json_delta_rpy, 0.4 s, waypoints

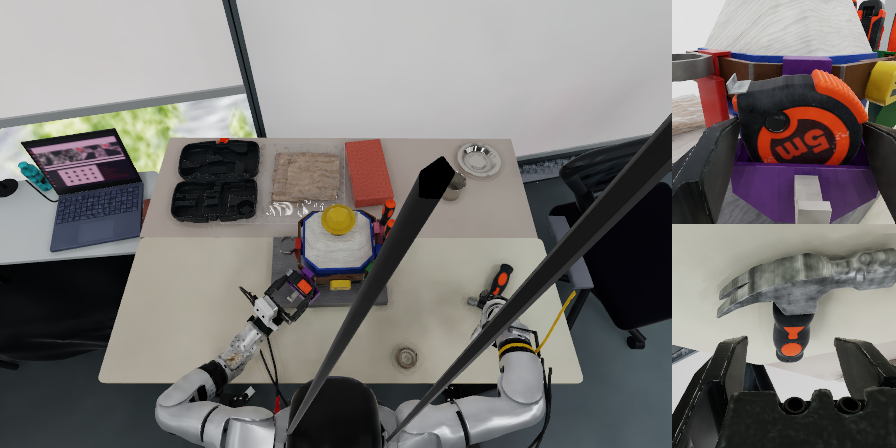R 303 -407 49, 54 -36 -76, 56 83 0, 53. L 310 83 138, 73 -67 16, -67 -74 0, 63. Camera -2 0 981, 49 -1 -87, -1 -100 0

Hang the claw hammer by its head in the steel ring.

{"right": {"position": {"x": 6.7, "y": -3.6, "z": -8.9}, "rotation": {"roll": -0.2, "pitch": 0.0, "yaw": -0.1}, "grip": 0.64}, "left": {"position": {"x": -0.1, "y": -0.1, "z": 0.1}, "rotation": {"roll": 0.4, "pitch": -0.5, "yaw": -0.6}, "grip": 0.27}}
